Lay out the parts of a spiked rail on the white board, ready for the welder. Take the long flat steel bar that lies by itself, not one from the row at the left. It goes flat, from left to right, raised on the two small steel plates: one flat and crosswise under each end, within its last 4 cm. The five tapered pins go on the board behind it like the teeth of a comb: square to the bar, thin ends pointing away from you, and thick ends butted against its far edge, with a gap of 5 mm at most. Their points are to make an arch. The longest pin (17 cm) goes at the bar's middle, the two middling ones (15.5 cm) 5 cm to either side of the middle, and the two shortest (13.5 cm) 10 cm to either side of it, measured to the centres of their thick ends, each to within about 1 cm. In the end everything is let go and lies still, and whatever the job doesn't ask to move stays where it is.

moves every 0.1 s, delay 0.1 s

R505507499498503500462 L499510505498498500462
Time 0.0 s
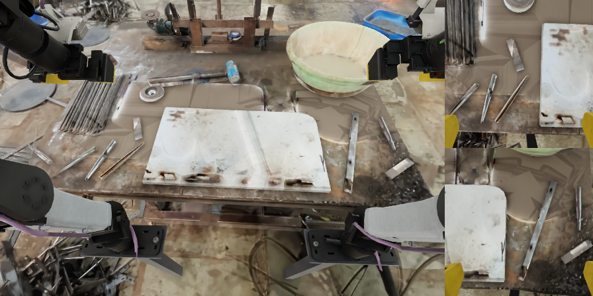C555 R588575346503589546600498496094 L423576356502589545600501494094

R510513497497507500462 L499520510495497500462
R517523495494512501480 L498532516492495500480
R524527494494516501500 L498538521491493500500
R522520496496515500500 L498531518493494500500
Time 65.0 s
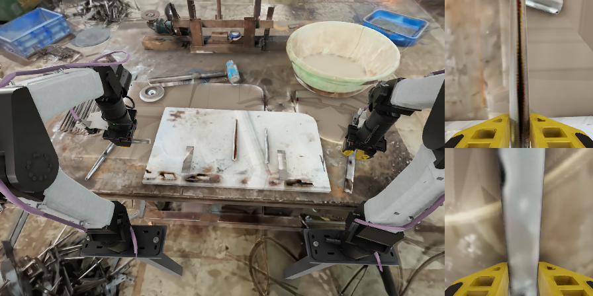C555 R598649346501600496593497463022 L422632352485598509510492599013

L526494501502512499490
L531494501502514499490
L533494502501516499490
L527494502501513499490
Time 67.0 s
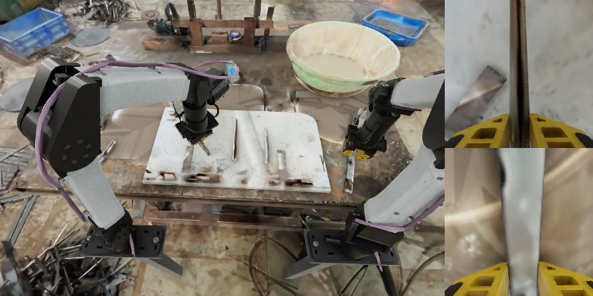C555 R598649346501600496593497463022 L478635355493599515585498552013

L540493506501519499490
L536492506501516499490
L539493505501518498490
L540493505501519499490
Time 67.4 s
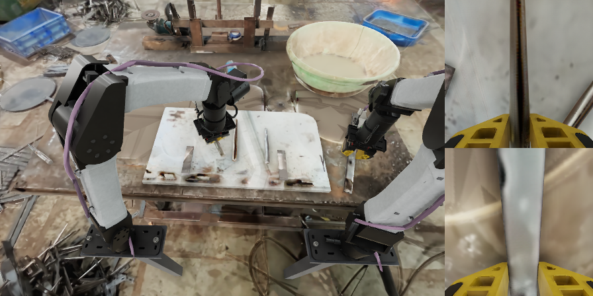C555 R598649346501600496593497463022 L491636356495599516594499535013

L534493505501516498490
L538493505501518498490
L540494504500519499490
L533492505500514498490
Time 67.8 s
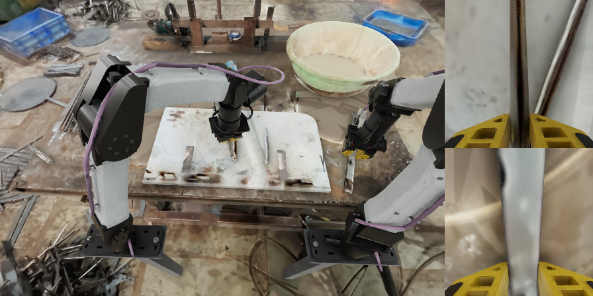C555 R598649346501600496593497463022 L502637357496599516599501517013

L534496504500515498490
L529497502500515499490
L530497504500514498490
L526502503500512498490
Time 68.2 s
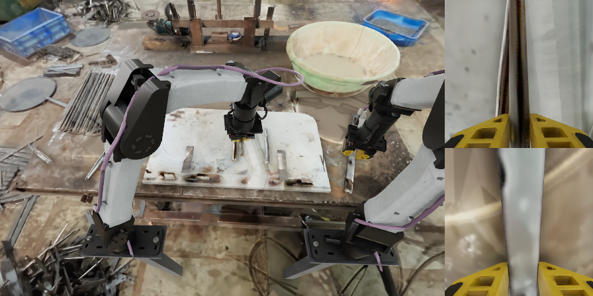C555 R598649346501600496593497463022 L512638358498599517600502501013

L520504502500508497490
L515505503500506497490
L515504504501504496490
L515501504501503496490
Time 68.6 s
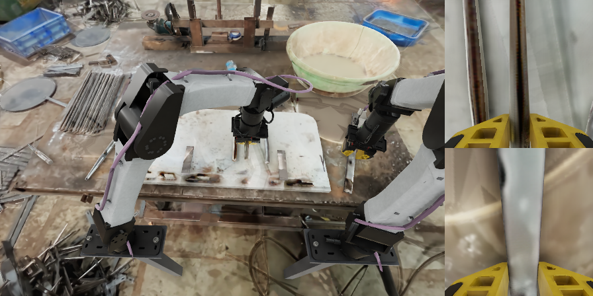C555 R598649346501600496593497463022 L516642357497599515600504492013

L513500504502502495490
L512501504501501495490
L510501505501500495490
L508502503501500496490
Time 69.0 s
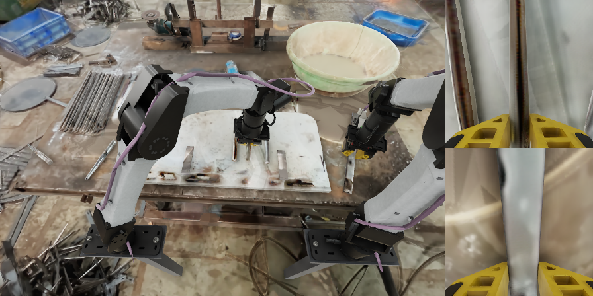C555 R598649346501600496593497463022 L518643357498599516599503489013

L506503502
L505504502
L505502502
L505501502
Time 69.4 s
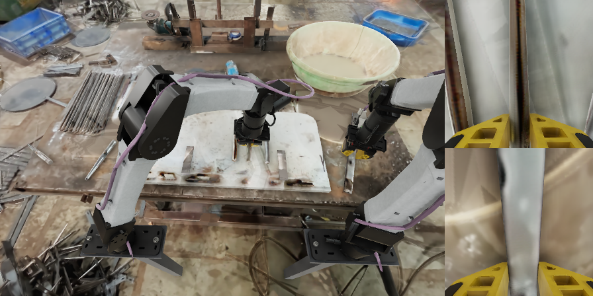C555 R598649346501600496593497463022 L518645357499599516599503489013

L505500502
L505499502
L505499502
L505499502
L504499501
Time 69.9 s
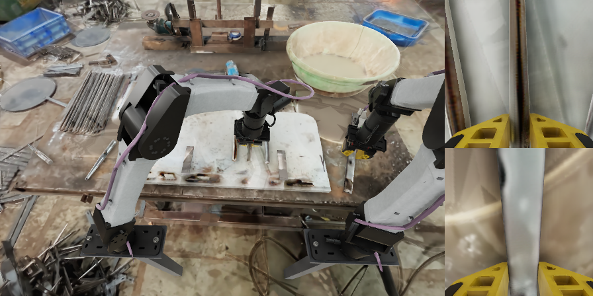C555 R598649346501600496593497463022 L519645357500599517599502489013

L503499501
L502498501
L501498501
hold
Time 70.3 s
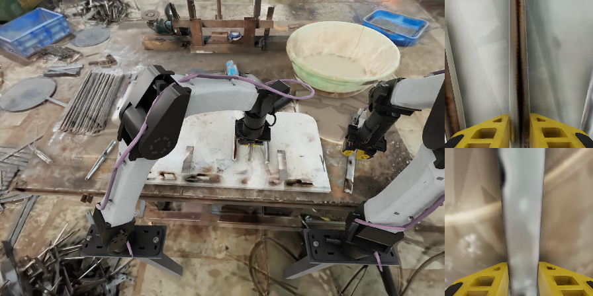C555 R598649346501600496593497463022 L519645358501599516599501489013

hold
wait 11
L501499501500500500525
L501499500500500500525
L500500500500500500520
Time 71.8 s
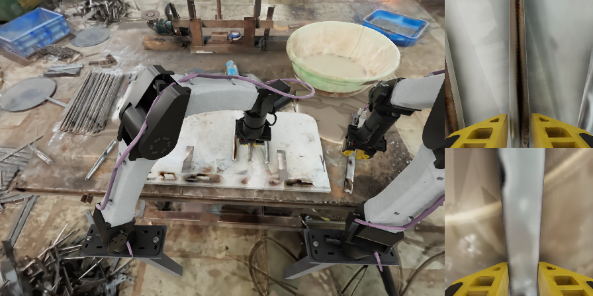C555 R598649346501600496593497463022 L520644358502599517599500489027

L498503498
L497504498
L497504498
L497504498
L499484500502500497500
L502465501505500493500
L495450501506495492518
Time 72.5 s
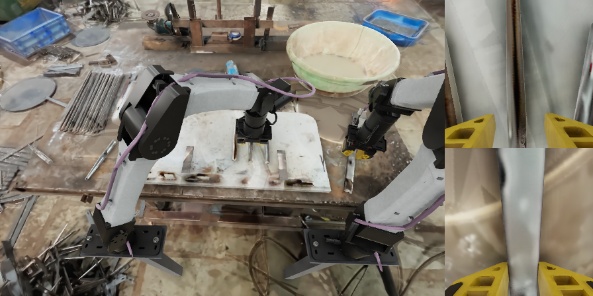C555 R598649346501600496593497463022 L520644358502598517599499489037

L488438502506491492518
L474450500504483495509
L461468499501477498500
L452486499498473500500
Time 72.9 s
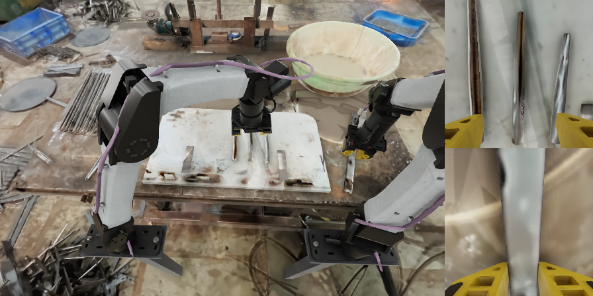C555 R598649346501600496593497463022 L517629358509597522600492497055

L448494499498471501500
L450495499498470501500
L453492499500470500500
L454491499500470499500
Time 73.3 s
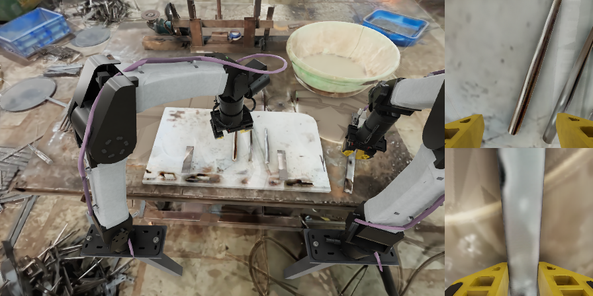C555 R598649346501600496593497463022 L501630357500598519597495524055

L453492499500470499500
L452493499500470499500
L453494498500470499500
L453495496500470499500
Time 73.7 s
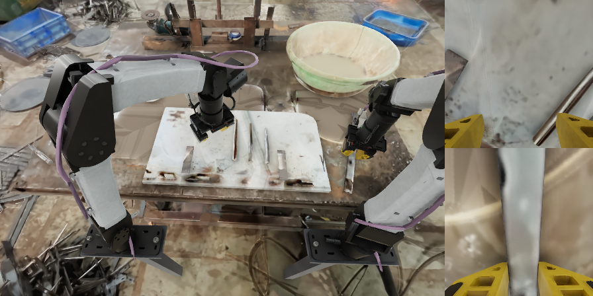C555 R598649346501600496593497463022 L486629357496599516586495552055

L453495496500470499500
L453496496499471499500
L454496496499471498500
L455497494499471498500
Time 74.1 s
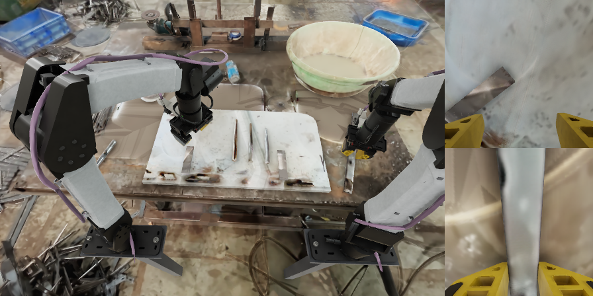C555 R598649346501600496593497463022 L470630356492599513566496575055

L456497493499472497500
L457497492498472497500
L457497492498472497500
L457498492498472497500
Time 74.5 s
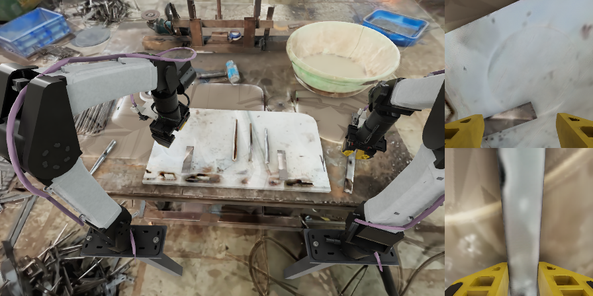C555 R598649346501600496593497463022 L455630355490599509541496591055

L458499491498473497500
L458499490498473496500
L459498490499473496500
L459498490499473496500
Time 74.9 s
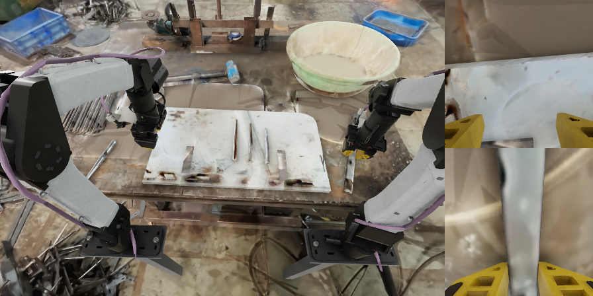C555 R598649346501600496593497463022 L440631354491599505513496599055

L460498491499474496500
L461499491499474496500
L461500491499474496500
L462500491499474496500
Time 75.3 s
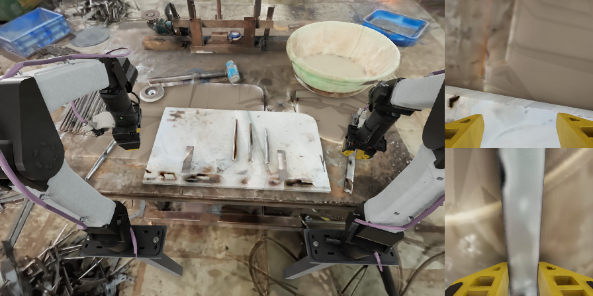C555 R598649346501600496593497463022 L425631352493600502484496599055

L463500491500474496500
L463500492500474496500
L463501493500474496500
L465501495500476496500
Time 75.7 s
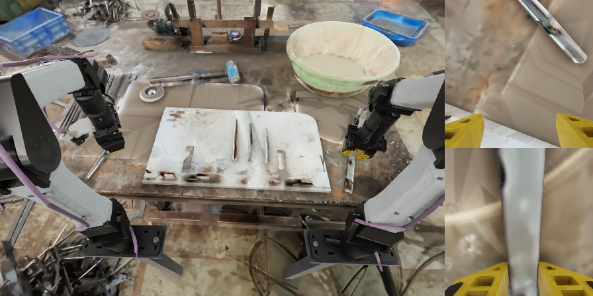C555 R598649346501600496593497463022 L411632349495600501456497590055

L469501498500479496500
L475499501501482496500
L485498503502488497500
L488498502502490498500
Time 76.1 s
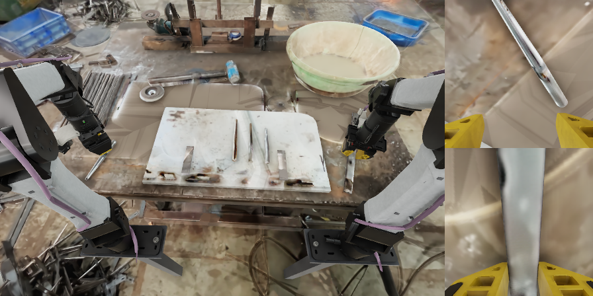C555 R598649346501600496593497463022 L400633346498600500438499578055

L489498502501491498500
L488498502501491498500
L488498503501491498500
L490498502501492499500
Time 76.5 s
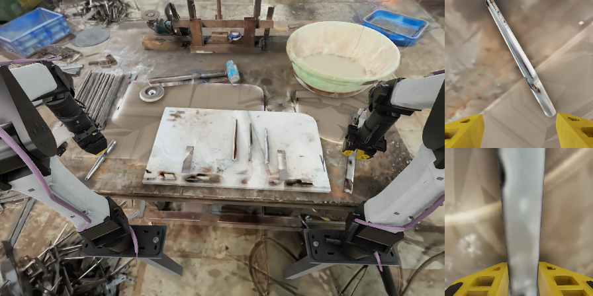C555 R598649346501600496593497463022 L397633346499600500431499572055

L493498502501495499500
L493498502501495499500
L492498503501494499500
L491498503501493499500
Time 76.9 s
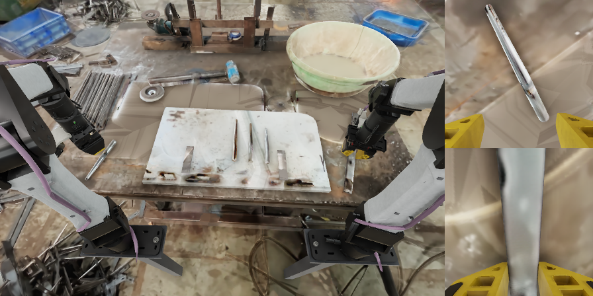C555 R598649346501600496593497463022 L395633346499600500428499569055

L493498503501495499500
L496498503501497499500
L498497503
L499497503
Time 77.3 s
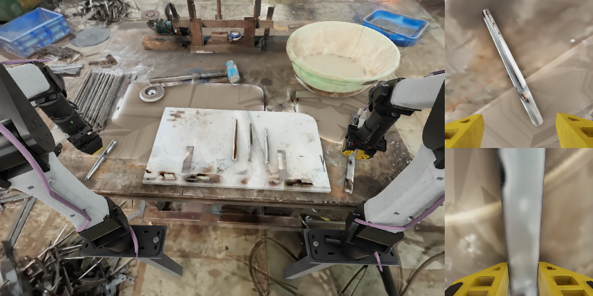C555 R598649346501600496593497463022 L393633346499600500425499566055

L499497503
L499498502
L499498501
hold
hold
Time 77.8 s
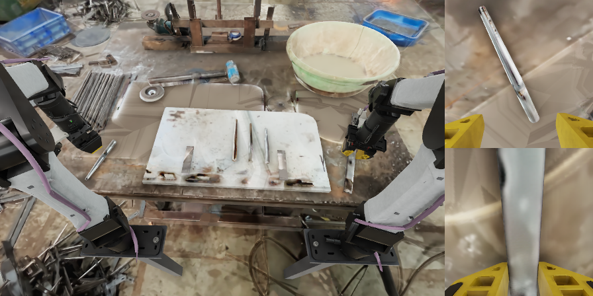C555 R598649346501600496593497463022 L393633347499600502424498566055

hold
hold
hold
hold
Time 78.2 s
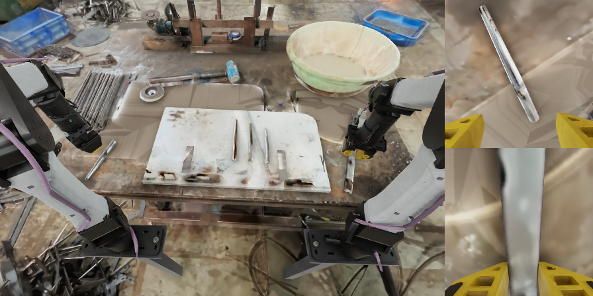C555 R598649346501600496593497463022 L393633346500600502424499565055

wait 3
L501507502
L502513503
L504524505
L505531504
